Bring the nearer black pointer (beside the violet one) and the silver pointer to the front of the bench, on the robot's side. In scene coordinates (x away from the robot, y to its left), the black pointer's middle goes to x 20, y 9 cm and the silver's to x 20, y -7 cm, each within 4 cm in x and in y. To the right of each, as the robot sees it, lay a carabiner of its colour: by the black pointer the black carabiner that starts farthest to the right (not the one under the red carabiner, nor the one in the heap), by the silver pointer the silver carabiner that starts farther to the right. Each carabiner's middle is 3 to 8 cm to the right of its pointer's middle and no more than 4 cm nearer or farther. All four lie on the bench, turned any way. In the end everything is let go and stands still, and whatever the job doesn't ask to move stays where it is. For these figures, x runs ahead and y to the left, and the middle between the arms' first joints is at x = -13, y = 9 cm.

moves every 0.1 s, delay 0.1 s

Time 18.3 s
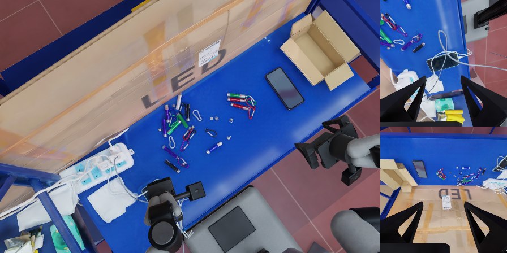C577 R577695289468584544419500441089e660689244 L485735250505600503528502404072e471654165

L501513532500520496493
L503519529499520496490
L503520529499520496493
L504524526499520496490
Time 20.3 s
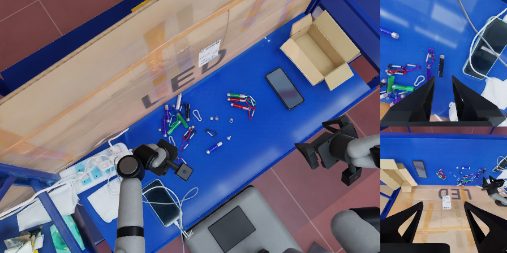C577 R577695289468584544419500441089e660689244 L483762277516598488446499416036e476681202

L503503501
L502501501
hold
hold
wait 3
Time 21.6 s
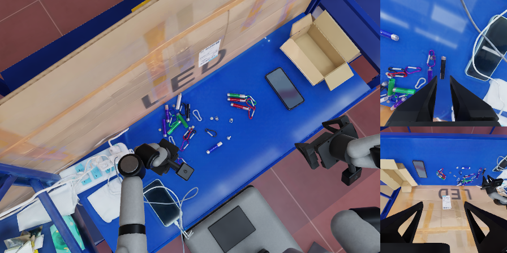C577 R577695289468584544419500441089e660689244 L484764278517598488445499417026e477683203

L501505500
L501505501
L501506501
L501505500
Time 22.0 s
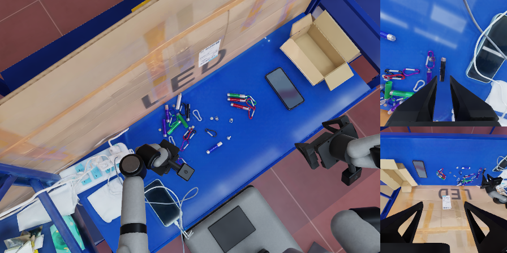C577 R577695289468584544419500441089e660689244 L485766278517598488444499417026e478684203

L501504500
L501505501
L501506501
L501505501
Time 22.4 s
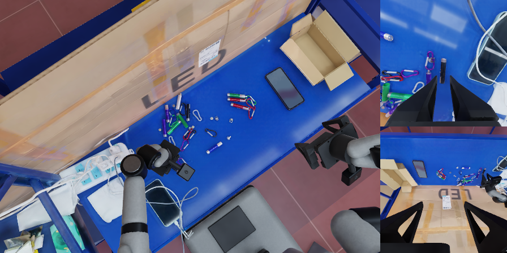C577 R577695289468584544419500441089e660689244 L485768278517598488444499417026e478685204

L501504501
L501505501
L501506501
L500505500
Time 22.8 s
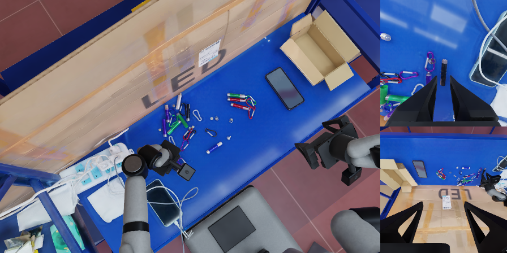C577 R577695289468584544419500441089e660689244 L485770278517598488444499417026e479686204

L500504500
L500504501
L500506501
L500505500
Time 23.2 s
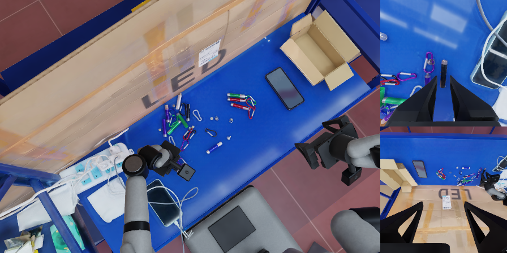C577 R577695289468584544419500441089e660689244 L485772278517598488444499417026e479687205

L500504500
L500504501
L500504501
L501504500
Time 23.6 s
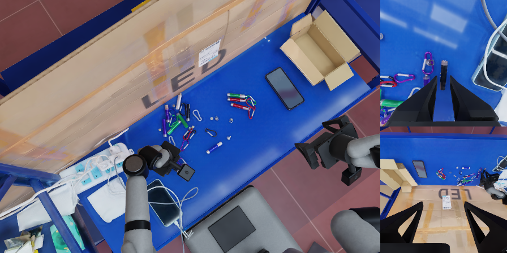C577 R577695289468584544419500441089e660689244 L485773278517598488444499417026e480688205

L500504500
L500505500
L500504501
L500500500
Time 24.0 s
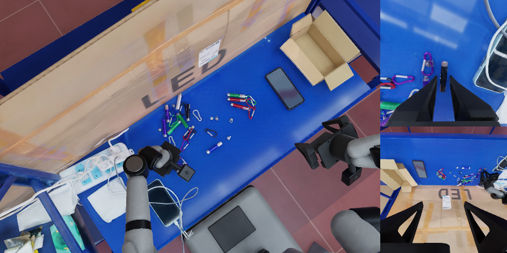C577 R577695289468584544419500441089e660689244 L485774278517598488444499417026e480688206

L500500500500500500500
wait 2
L500501500500500500495
L500501500500500500495
L500500500500500500494
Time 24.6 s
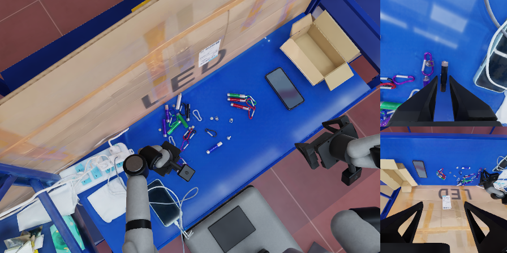C577 R577695289468584544419500441089e660689244 L485774278517598488444499417023e480688206

L499500499500500500494
L499500500500499500494
L499500500500499500494
L500500500500500500494
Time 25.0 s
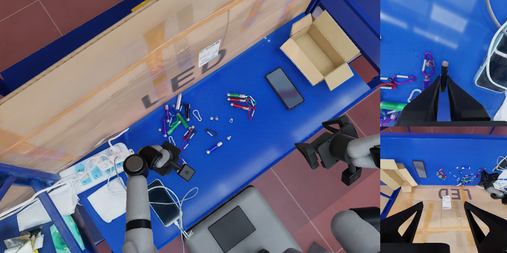C577 R577695289468584544419500441089e660689244 L485774278517598488444499417015e480688206

L500500500500500500495
L500500500500500500495
L500493499500500500507
L502485499
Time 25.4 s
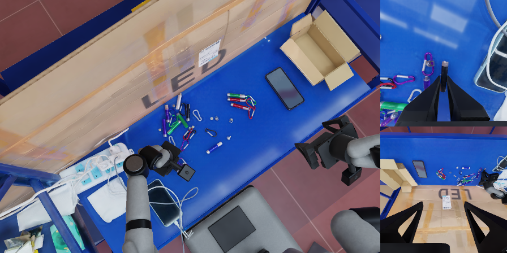C577 R577695289468584544419500441089e660689244 L486774278517598488444500417014e480688206

L506476498
L506469496
L502480496
L497494496
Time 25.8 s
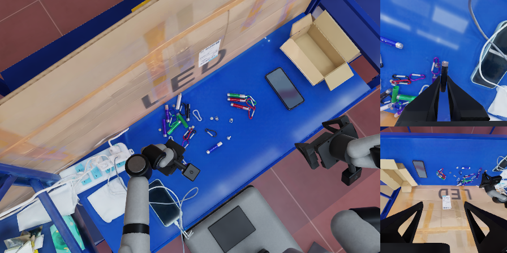C577 R577695289468584544419500441089e660689244 L490765278518598489443502418014e477684203

L496501496
L497502496
L499502497
L499502497
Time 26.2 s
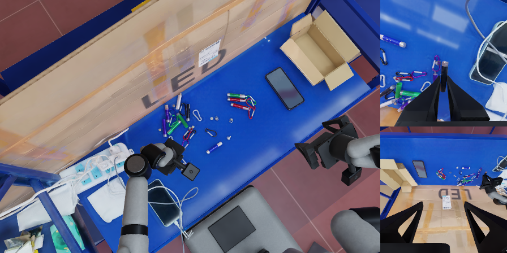C577 R577695289468584544419500441089e660689244 L489764278518598490443501418014e477683202

L499501498
hold
hold
hold
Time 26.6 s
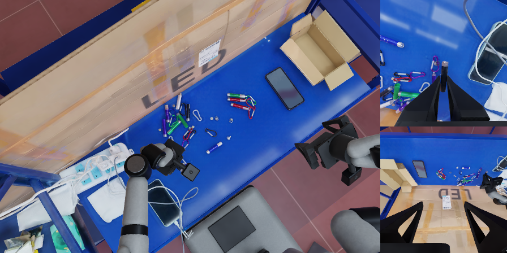C577 R577695289468584544419500441089e660689244 L489764278517598489443500418014e477683202

L509498497500503500500
L519496494500507500500
L529494492500510500500
L534493493501510500500
L530493494501509500500
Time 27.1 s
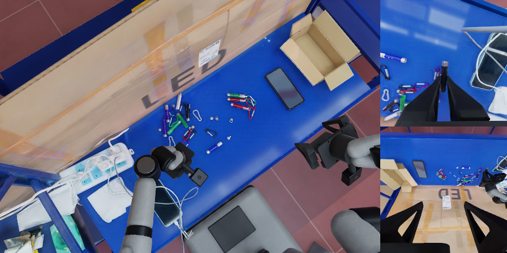C577 R577695289468584544419500441089e660689244 L497764274516598486436499423014e477683201

L529497493501509500500
L531500492500509500500
L531501493500509500500e503496505
L528507495501510500500e506499509
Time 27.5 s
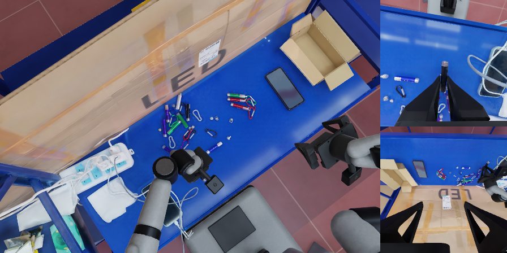C577 R577695289468584544419500441089e660689244 L509764270514597483427499432014e477683201

L531511497502513500500
L525507500502509499500
L518509500502508498500
L513515501502509498500
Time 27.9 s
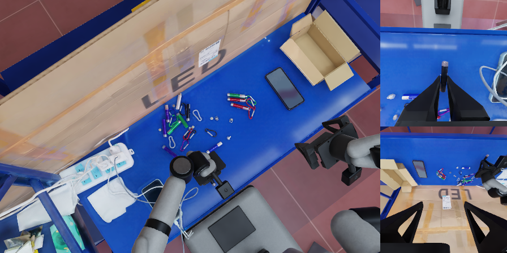C577 R577695289468584544419500441089e660689244 L518768268510598482419497442014e479684204

L510515499500506498500
L509510500500503498500
L505504502
L503502502
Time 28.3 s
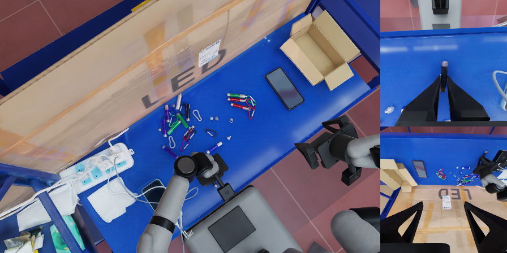C577 R577695289468584544419500441089e660689244 L520773267509598481416497446014e481687205

L504500502501501498514
L504499502501501498514
L504499502501501498509
L504499502
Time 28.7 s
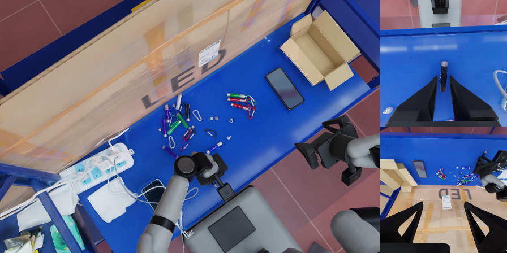C577 R577695289468584544419500441089e660689244 L519774268509598481416497446026e481687206

L504499502
L503499502
L501492501
L500485501
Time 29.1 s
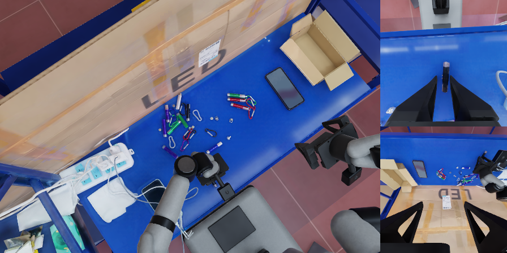C577 R577695289468584544419500441089e660689244 L520774268510598481415499447027e481687206

L500476504
L496471508
L495481506
L496491504
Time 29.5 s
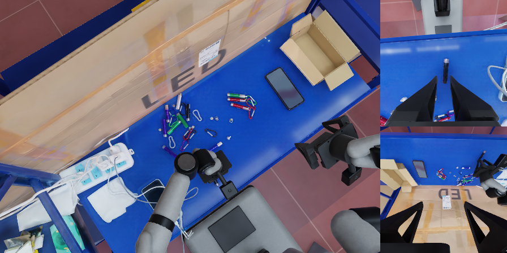C577 R577695289468584544419500441089e660689244 L522766270511598482415500448027e481684206

L497498500
L498499498
L498499499
L498499499
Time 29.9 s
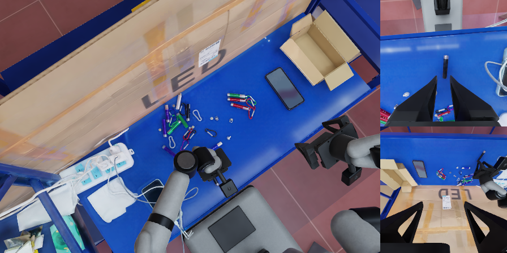C577 R577695289468584544419500441089e660689244 L521764271511598482415500448027e480682206

L498500499
hold
hold
hold
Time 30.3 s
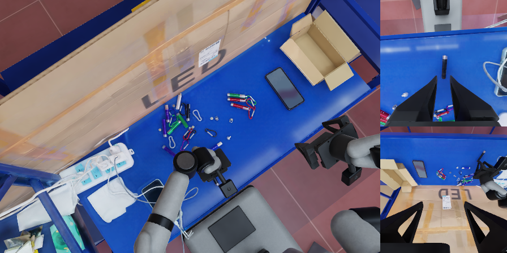C577 R577695289468584544419500441089e660689244 L521764270510598482415499448027e480682206

hold
L500498508502496501505
L501496516503492502505
L502496528505490503507
L503497536505490503505
L505498534504492502500
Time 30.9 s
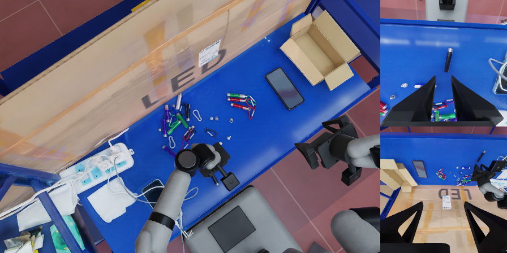C577 R577695289468584544419500441089e660689244 L520763277509599487422499437033e481683208

L505502531503491503505
L504505534504490504505
L504504532504492503500e516501519
L505505529503493502506e516501518
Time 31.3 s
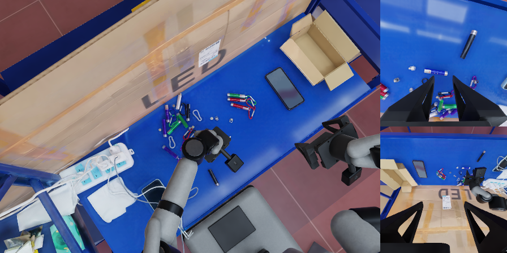C577 R577695289468584544419500441089e660689244 L521764290505600492431498427038e486685214

L504507526503493502505
L506506524504494502500
L507505520504495501500
L505504516503496500500
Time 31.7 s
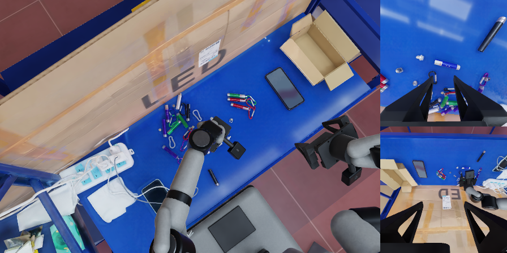C577 R577695289468584544419500441089e660689244 L521767299501600496439497421043e492686220

L503504513502496500500
L503504511502496500500
L504504509502497500500
L503504509502498500500
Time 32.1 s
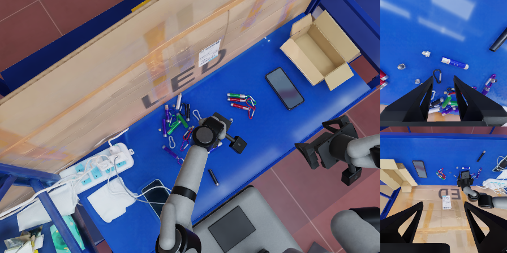C577 R577695289468584544419500441089e660689244 L522769302500600497443498418043e495687223

L502503509502498500500
L503503508502498500500
L503503508502498500500
L503503507
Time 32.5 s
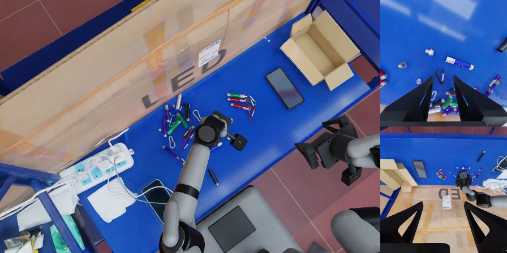C577 R577695289468584544419500441089e660689244 L522770304499600498445498416043e497688224

L502501505
L502500504
L502499504
L502500503
L502500503
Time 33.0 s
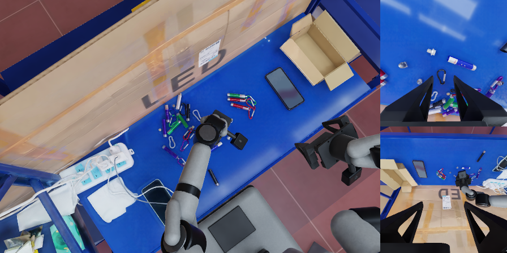C577 R577695289468584544419500441089e660689244 L522770305499600498446498416043e498688224

L501500502
hold
hold
hold
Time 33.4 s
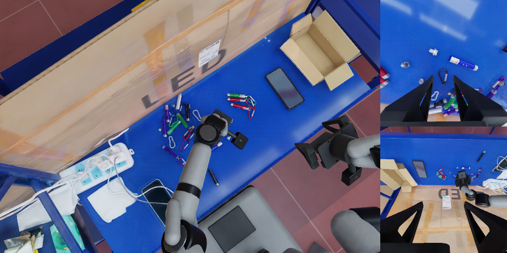C577 R577695289468584544419500441089e660689244 L522770306500600499446499416043e498688225

hold
L501502501501498501500
L502504501
L503503500500499500500
L504503499
L502504499
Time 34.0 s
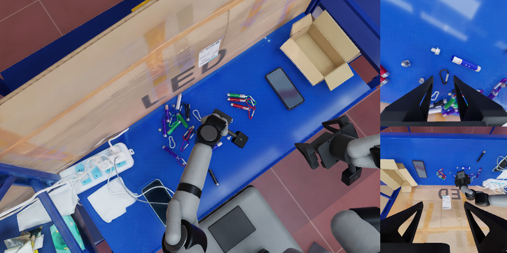C577 R577695289468584544419500441089e660689244 L523771307499600500448500414043e498689225

L500506499
L500507499
L501507499
L502505499
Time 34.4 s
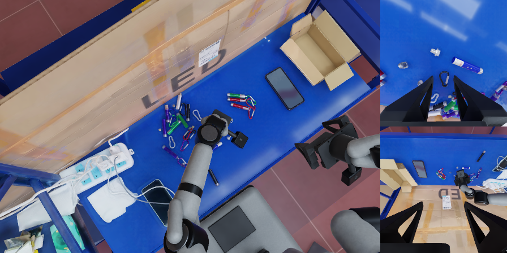C577 R577695289468584544419500441089e660689244 L522773307499600500449499414043e499690225

L502504499
L502503499
L502504499
L500500500500500500500
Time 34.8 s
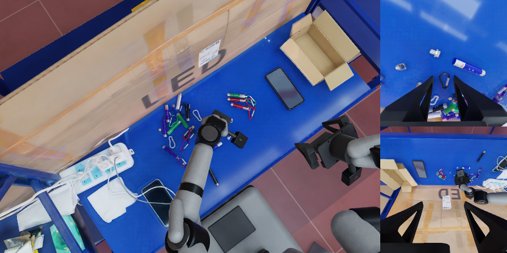C577 R577695289468584544419500441089e660689244 L522774307499600500449499414043e500690225

hold
hold
hold
L500501499500500500495
L501500500500501500495
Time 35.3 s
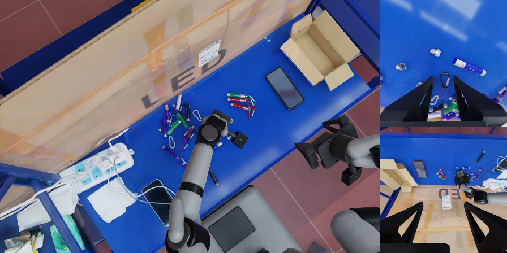C577 R577695289468584544419500441089e660689244 L522774307499600500449499414042e500690226

L501500500500501500494
L500501499500500500494
L500500499500500500494
L501499500500500500494
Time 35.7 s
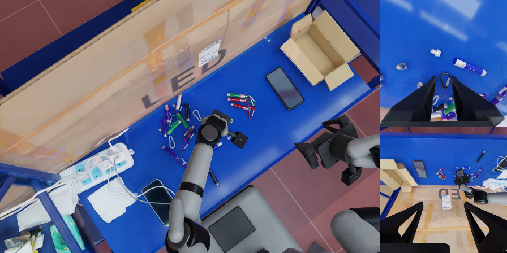C577 R577695289468584544419500441089e660689244 L523774307499600500449500414033e500690226

L500500501500500500494
L499500500500500500494
L499501499500500500494
L500500500500500500494
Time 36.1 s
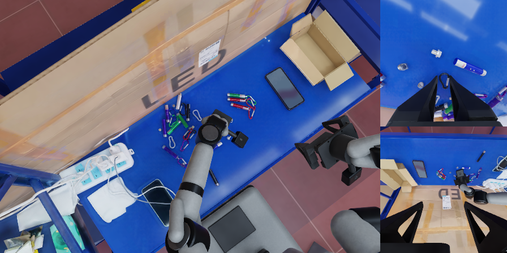C577 R577695289468584544419500441089e660689244 L523774307499600500449500414024e500690226

L500500501500500500494
L500500500500500500494
L499501499500500500495
L500500500500500500495
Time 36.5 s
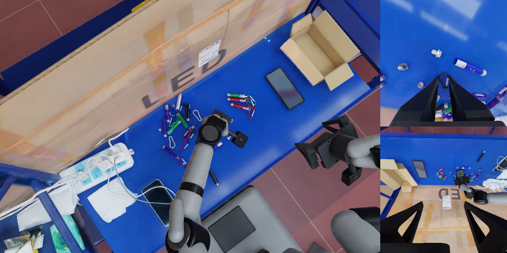C577 R577695289468584544419500441089e660689244 L523774307499600500449500414021e500690225

L500492499500500500507
L500485498
L499476493
L495471488
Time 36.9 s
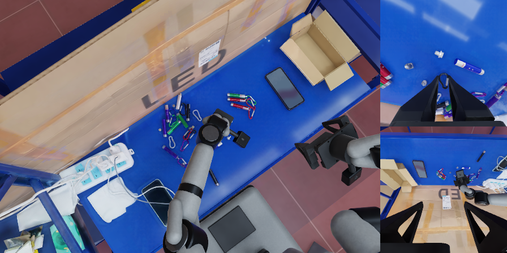C577 R577695289468584544419500441089e660689244 L524770307501600502449502414021e498689224

L494482490
L493496495
L495502496
L497502496
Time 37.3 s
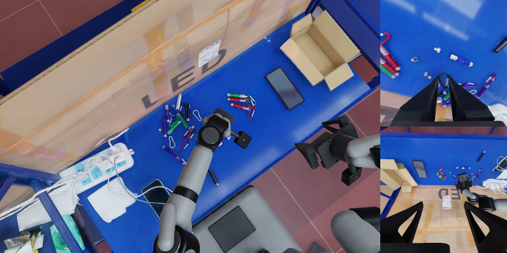C577 R577695289468584544419500441089e660689244 L524763306500600503448502414021e494686222

L497502496
L498502497
L499501498
hold
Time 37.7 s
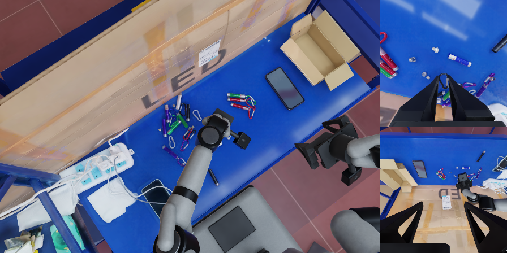C577 R577695289468584544419500441089e660689244 L523764305499600502449501414021e494686222

hold
L504498491
L507496482
L511495473
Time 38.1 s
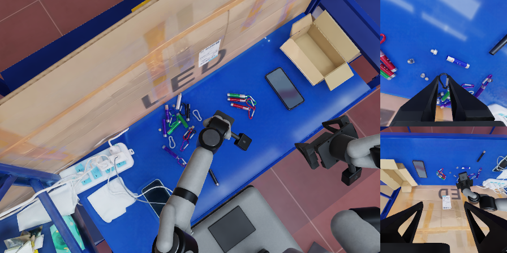C577 R577695289468584544419500441089e660689244 L524764302499600501449500414021e492686220

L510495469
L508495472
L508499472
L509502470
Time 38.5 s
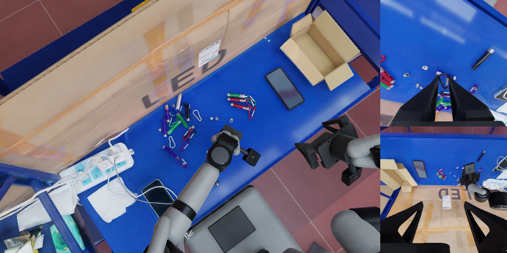C577 R577695289468584544419500441089e660689244 L530763290499600501449500414021e486685214

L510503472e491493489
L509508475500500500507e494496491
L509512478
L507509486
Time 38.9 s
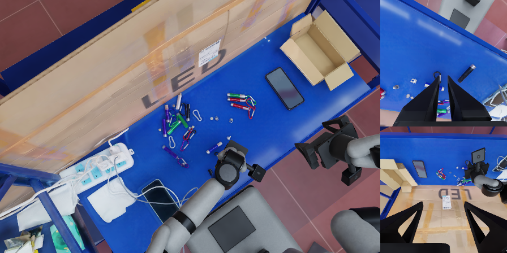C577 R577695289468584544419500441089e660689244 L534766278498600498449498414016e483684209

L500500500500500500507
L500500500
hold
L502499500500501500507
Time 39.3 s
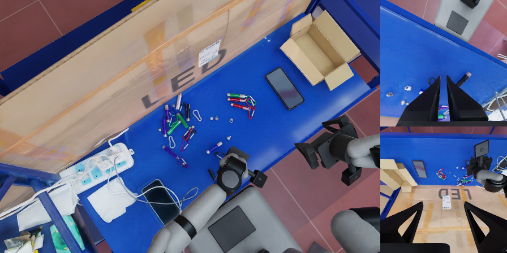C577 R577695289468584544419500441089e660689244 L535768274499600497450497414013e483685208

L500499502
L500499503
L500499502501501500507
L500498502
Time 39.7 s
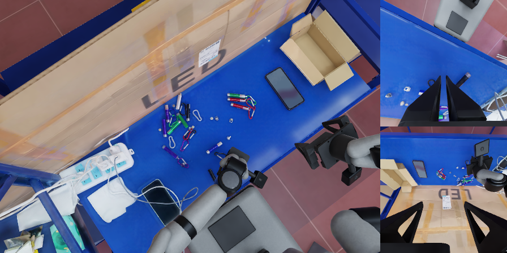C577 R577695289468584544419500441089e660689244 L535769274498600497450497414009e483685208

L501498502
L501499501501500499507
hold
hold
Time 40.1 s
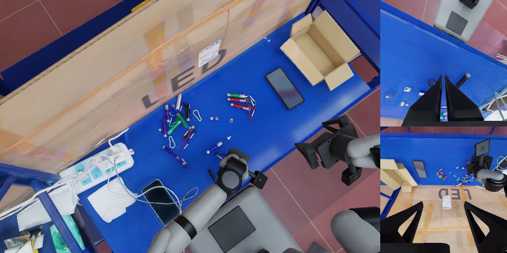C577 R577695289468584544419500441089e660689244 L535768274499600497449497414006e483685208

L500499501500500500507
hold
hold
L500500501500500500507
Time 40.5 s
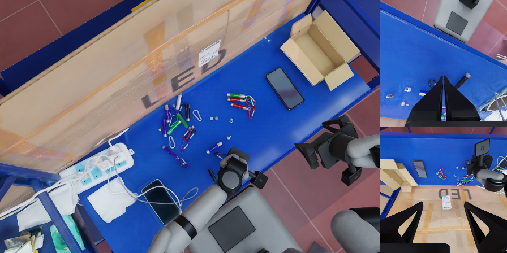C577 R577695289468584544419500441089e660689244 L535768274499600497449497414002e483685208

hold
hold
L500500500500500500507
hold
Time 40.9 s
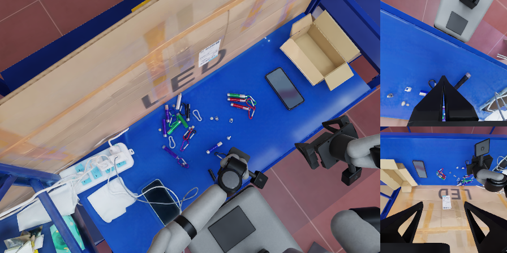C577 R577695289468584544419500441089e660689244 L535768274499600497449497414000e483685208

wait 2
L498497511501497500540
L495495520501495500540
L495495521501495499532
L498500514500497499512
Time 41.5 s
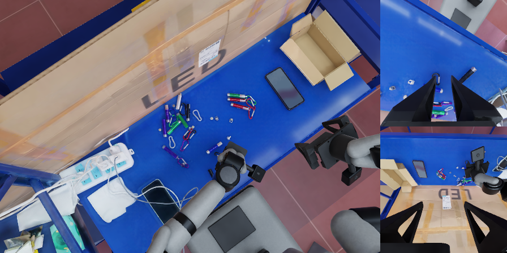C577 R577695289468584544419500441089e660689244 L533767280499600500453499412036e484685209

L499506510500498500500
L500507509500498500500
L501505508
L500503507500498500500
